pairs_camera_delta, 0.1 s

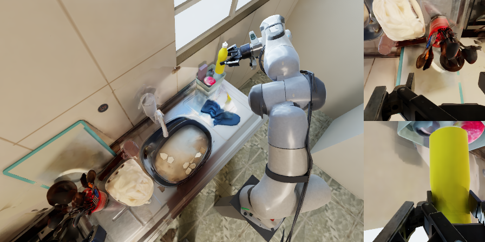R 230 -355 1019, -88 18 44, -3 90 -44, 51. L -272 322 470, -33 6 94, -73 61 -30, 88. Camera 1007, 0 -44 -90

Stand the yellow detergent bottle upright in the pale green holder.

R: position x=+4 y=-2 z=+0 rotation rx=+0.3 ry=-1.3 rz=-0.1 grip=-24 | L: grip=+1
